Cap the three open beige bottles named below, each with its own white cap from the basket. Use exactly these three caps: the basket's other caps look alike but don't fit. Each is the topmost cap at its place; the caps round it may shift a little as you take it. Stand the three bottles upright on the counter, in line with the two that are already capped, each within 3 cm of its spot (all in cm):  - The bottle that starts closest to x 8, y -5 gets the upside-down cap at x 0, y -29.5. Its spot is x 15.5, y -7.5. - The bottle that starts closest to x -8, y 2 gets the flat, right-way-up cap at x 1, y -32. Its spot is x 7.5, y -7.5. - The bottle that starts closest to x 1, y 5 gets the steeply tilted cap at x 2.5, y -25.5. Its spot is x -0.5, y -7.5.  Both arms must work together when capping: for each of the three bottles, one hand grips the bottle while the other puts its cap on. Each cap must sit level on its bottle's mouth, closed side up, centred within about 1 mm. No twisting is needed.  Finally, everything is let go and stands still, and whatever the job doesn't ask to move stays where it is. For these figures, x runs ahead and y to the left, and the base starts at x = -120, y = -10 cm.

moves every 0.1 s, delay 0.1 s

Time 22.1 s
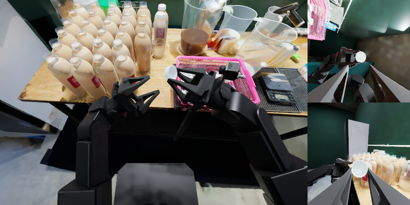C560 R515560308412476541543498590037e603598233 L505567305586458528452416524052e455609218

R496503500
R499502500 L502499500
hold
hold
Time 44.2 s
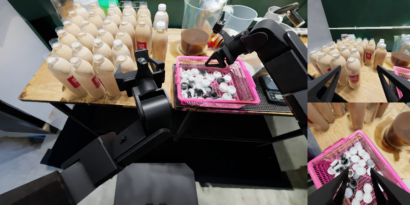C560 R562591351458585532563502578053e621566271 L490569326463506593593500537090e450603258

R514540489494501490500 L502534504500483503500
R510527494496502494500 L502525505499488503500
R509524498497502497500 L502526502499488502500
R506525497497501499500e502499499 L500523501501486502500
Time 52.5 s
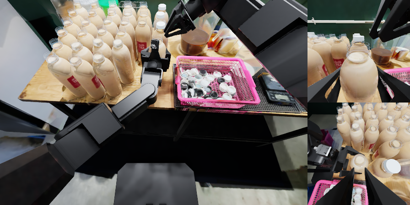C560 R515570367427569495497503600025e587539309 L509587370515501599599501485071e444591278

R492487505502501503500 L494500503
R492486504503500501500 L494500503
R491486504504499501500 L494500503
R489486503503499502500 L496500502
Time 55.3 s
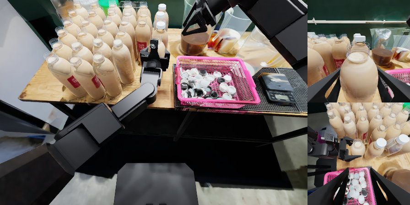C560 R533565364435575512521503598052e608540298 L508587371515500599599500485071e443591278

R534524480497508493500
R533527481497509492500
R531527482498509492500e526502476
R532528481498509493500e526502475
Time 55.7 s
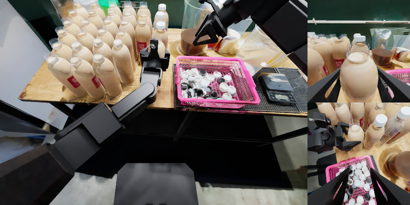C560 R544571359442580518535505593052e617542290 L508587371515500599599500485071e443591278

R534528481498510491500
R531531480497509492500
R528532479497508493500
R529533481497510493500
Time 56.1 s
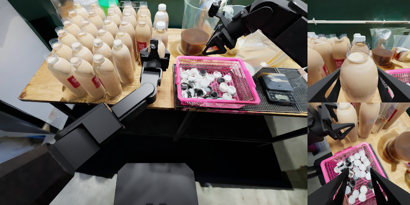C560 R555579355452585524549503587052e625543282 L508587371515500599599500485071e443591278

R528533481497509493500
R521537483497507493500
R515540487497506494500
R510541487497505495500
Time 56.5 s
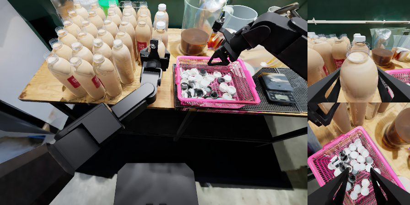C560 R564590352462588528560501580052e629546276 L508587371515500599599500485071e443591278

R508530489497503496500
R504524491498501498500
R503522495
R504527493498501498500
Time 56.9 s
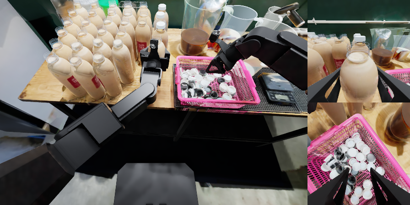C560 R565598350465589529564500577052e629549275 L508587371515500599599500485071e443591278

R505527493497501497500
R503523494497501498500
R501520495
R500520494
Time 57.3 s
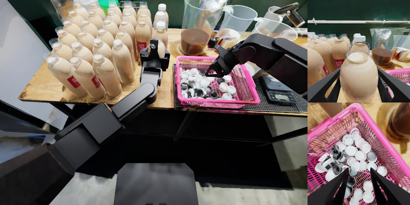C560 R566603350467590529565500576052e628550274 L508587371515500599599500485071e443591278

R501520494
R501520494
R501519494
R501516494
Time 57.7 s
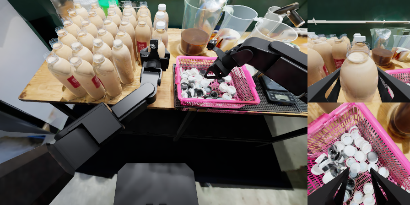C560 R566606350467590529565500576052e628551274 L508587371515500599599500485071e443591278

R500514493
R500512494
R500511494
R500511494
R500512494
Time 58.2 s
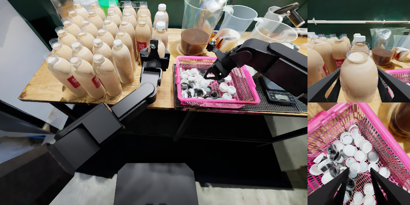C560 R566607350467590528565500576052e628552274 L508587371515500599599500485071e443591278

R500509495
R500505498
hold
hold
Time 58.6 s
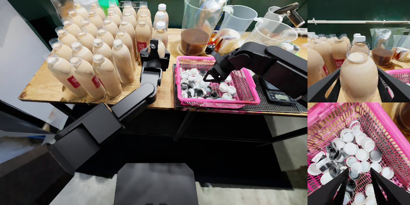C560 R566609349468591527565500576052e627552274 L508587371515500599599500485071e443591278

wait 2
R497504496500501499507
R494506492500501499507
R492510491
R492509494
R496508498
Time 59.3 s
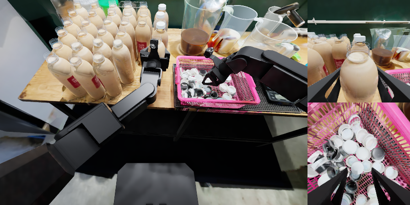C560 R566613347469591527566500575058e627554273 L508587371515500599599500485071e443591278

R498505499
R501506499
R501507499
R500508499499500499500
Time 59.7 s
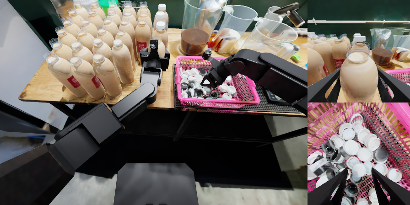C560 R565615347469591528566500575058e627555273 L508587371515500599599500485071e443591278

R500508499
R499507500
R501505500
R501503499
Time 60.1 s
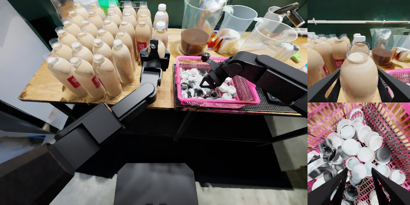C560 R565617347470591527566500575059e626556274 L508587371515500599599500485071e443591278

hold
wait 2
R500501499500500500493
R500502498500500500493
R500502498500500500468
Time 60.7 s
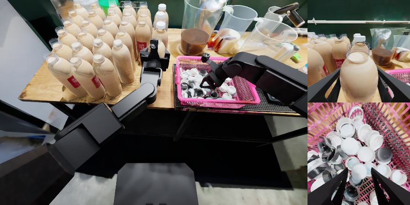C560 R565618347470591527566500575054e626556274 L508587371515500599599500485071e443591278

R500501499500500500473
R500499500500499500486
R500499500500499500488
R501499501500500500488
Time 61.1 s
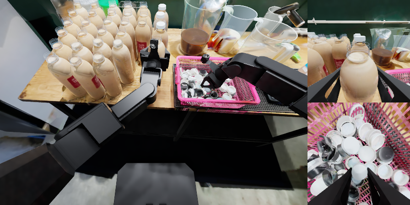C560 R565618346469591526565500576037e626556273 L508587371515500599599500485071e443591278

R501499501500500500488
R501487501
R501474501
R502455500502495503490
R505437503505489507490
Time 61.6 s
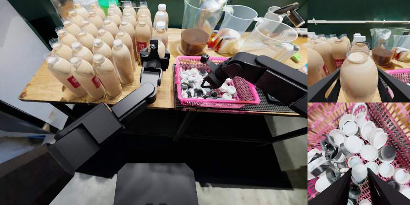C560 R564616344469592522564503577037e627555274 L508587371515500599599500485071e443591278

R514429509507489507490
R514430511507489507490
R498437513506487508490
R489442519506488508490e493487516
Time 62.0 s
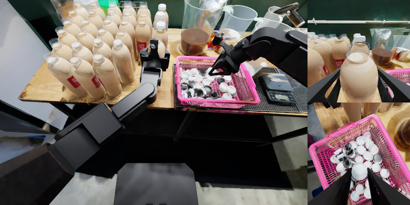C560 R564593344455587519546505588037e630546274 L508587371515500599599500485071e443591278

R477453526505489509490e482494527
R459460530504487510490
R459471528503488508490
R467478525503492507490
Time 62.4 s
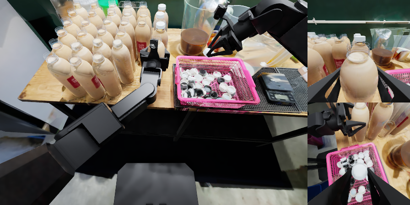C560 R553576352442580514528504596037e624542283 L508587371514500599599500486071e443591278

R473484521501494506490
R484489514501497503490
R480485516502496503490
R477484516502493505490
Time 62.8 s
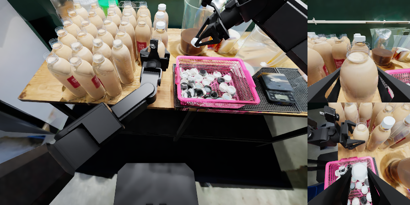C560 R543572358436577509519504598037e614541293 L508587371514500599599500486071e443591278

R468480522502492506490
R478485515501495504490
R480487515501497504490
R477488515502495504490
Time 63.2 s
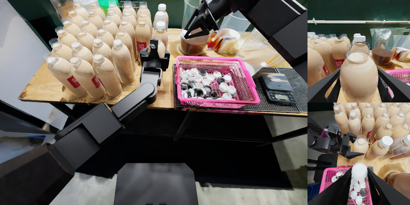C560 R533567363431573504508502600037e604538301 L508587371515500599599500485071e443591278

R469486519502494505490
R465488514502494504490
R474495510501498503490
R483500506500499502490
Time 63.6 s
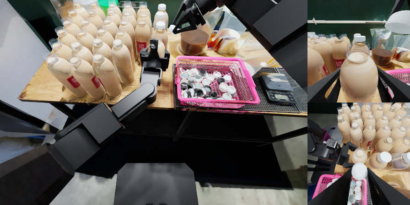C560 R521565367428569499499501600037e593536307 L508587371514500599599500486071e443591278

R491498504
R490498503
R490497502
R488498501
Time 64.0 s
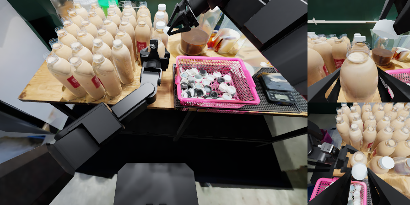C560 R517567368428569498498502600037e589536309 L508587371514500599599500486071e443591278

R488498500501499502490
R489497500
R491499501
R492500501501499501490
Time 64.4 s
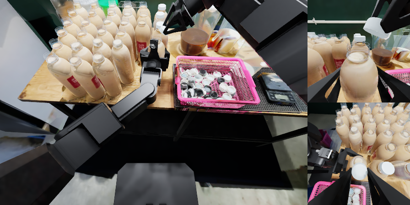C560 R514567368427568498498500600037e587537309 L508587371514500599599500486071e443591278

R492501500
R495500500
R498499500e499497501
Re500497501
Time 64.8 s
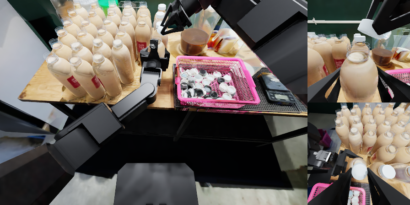C560 R511567368426568498497500600037e585537310 L508587371514500599599500486071e443591278

hold
R502498502
R502498502
R502499502
R502499501
R502499501
hold
R498505497499499501490
R497511495497498501490
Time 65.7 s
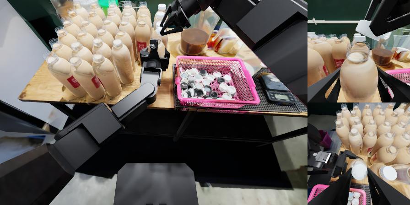C560 R511567368426567497497500600037e585537310 L508587371514500599599500486071e443591278

R499516496
R498518498
R494515496
R491512496
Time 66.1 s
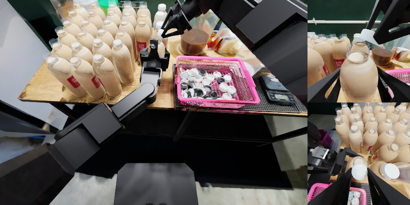C560 R512570368426567496496501600037e585537310 L508587371514500599599500486071e443591278

R490506497499499499490
R489507497499500496490
R489507497499500490490
R488508495500498484490
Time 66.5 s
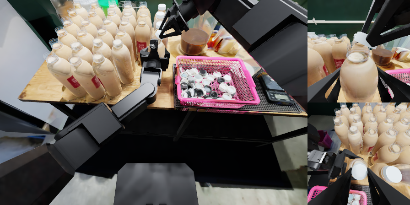C560 R510571369427569497498502600037e583537310 L508587371514500599599500486071e443591278

R486508493501497481490e484482508
R486510492500497481490
R490512492500497482490
R490512492499497484490
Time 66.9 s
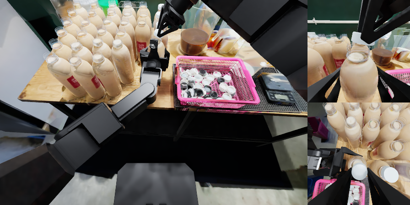C560 R508570369446584498498501600037e579530313 L508587371514500599599500486071e443591278

R495512493499498488490
R498513494499499491490
R501515496499499495490e496494501
R500518496499498497490e496495501
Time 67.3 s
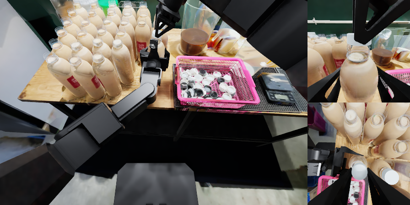C560 R507570368456590498497501600037e576526314 L508587371514500599599500486071e444591278

R504518498498509496490 L500500500500496500490
R505518498497520498490 L500500500500491500490
R505520489497523498490 L501500500500487500490
R506519488497527499490 L502500500500486500490
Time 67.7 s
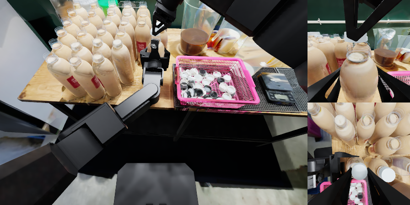C560 R506570371457590507519501598037e578526313 L507587371506500600600500494071e447592278

R502519485498527499490 L502501500500485500490
R499519483497526499490e515517493 L502502501500485500490
R499518484497525499490e508512496 L502502502500485500490
R501517486497524498490 L503501503499486500490
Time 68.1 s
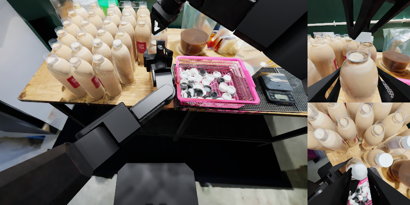C560 R507570372463590525561503579037e586531311 L506587370483499599599500517071e459592279

R501516487497519498490 L505502502499489500490
R499515487497515499490 L506501502499492499490
R497516489497507499490 L506501502499496499490e512493507
R494516488497499499490e498504500 L506500502e505495507
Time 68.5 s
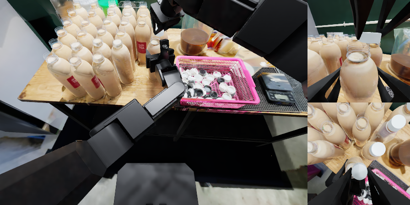C560 R509570371473590534582503557037e586532310 L505587370468499595595500532071e468591280

R494516489497498499490e498503500 L506500502
R496516490497498498490 L505500501
R497516490497498498490 L505500501
R497516491497498498490 L504500501
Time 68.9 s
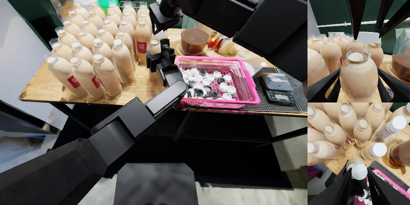C560 R508570371473590535582502557037e586532311 L505587371467499594594500533071e469590281

R497516491497498498490 L504500501
R498516491497499498490 L503500501
R497515491497499498490 L503500501
R497515491497498498490 L502500501
R497515491497498498490 L502500501
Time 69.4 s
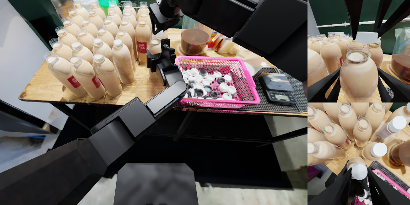C560 R508570371473590535582502557037e586532311 L506587371467499594594500533071e469590281

R498516491497498498490 L502500500
R498515492497499498490
R499515493497499498490 L502500500
R499515493497499499490
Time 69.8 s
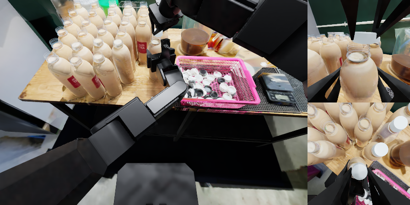C560 R508570370473590535581502558037e586531311 L506587371467499594594500533071e469590281

R499515493497499499490
R499515493497499498490
R499515493497499498490
R499515493497499499490
R499515493497499499490
R499515493497499498490
R499515493497499498490
R499515493497499499490
R500507495497499499490
R500499497497499498490
R500493500498498500490
R499487503500496502490
R501489504e503484501
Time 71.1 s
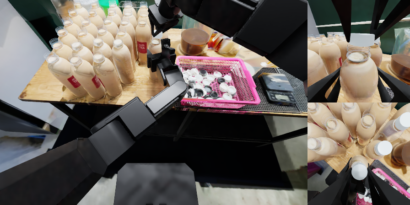C560 R508570368473591531579503561037e586531311 L506587371468499595595500532071e468589282

R503489505503493504490e511486498 L501500500500506500490
R507490505505485505490 L500500500500513500490
R515496505503486508490 L495501498500516501490e459503499
R518496508503488508490 L486497498503514501490e455502499
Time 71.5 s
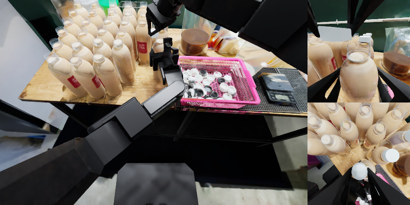C560 R505568367462588528565504576037e588528310 L511587372482502598598499518071e464589282

R514498505503486508490 L486497499503514501490
R510500504502486508490 L486497499502513501490
R512499504502487509490 L487497498502513501490
R514498506502487509490 L487497498503514501490
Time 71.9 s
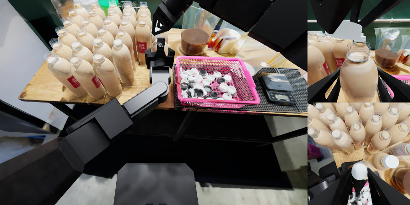C560 R506567367447582520543506590037e593528309 L511587372505502600600499495071e450589282

R515499507502487508490 L487497498503507500490
R514500508502488508490 L486497498
R511500507502487508490 L489499499
R507501507502486508490 L490499499
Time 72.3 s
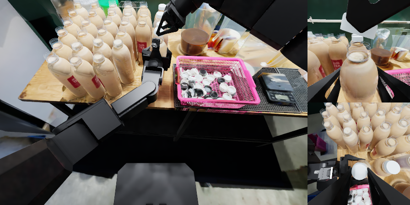C560 R510567366435575508518505598037e593529308 L510587372516501599599500484071e443588281

R502503508503486508490 L490499499
R497503508503486508490 L490499499
R497500508501493506490 L491499499
R499499510 L494498500
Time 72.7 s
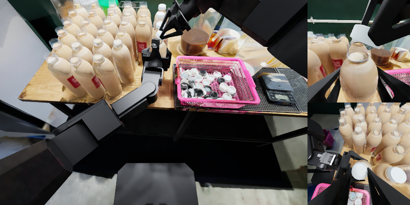C560 R511569365427568494494503600037e587529310 L510587371516500599599499484071e443589281

R500497504 L495498501
R498495502 L495498502
R498495502 L496499502
R498495502 L497499501
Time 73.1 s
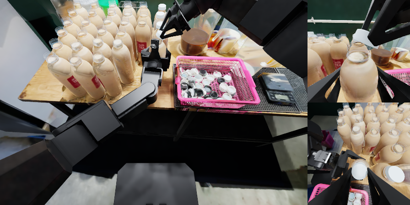C560 R511570367426567494495504600037e585529311 L509587371515500599599499485071e443589280

R498497501
R498497501
R498498500
R498498500
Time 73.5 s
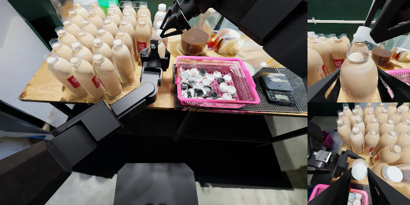C560 R511569367426567494495503600037e585529311 L509587371515500599599500485071e442589280

hold
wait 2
R500501500502501500490
R500505499503502500490
R501510495
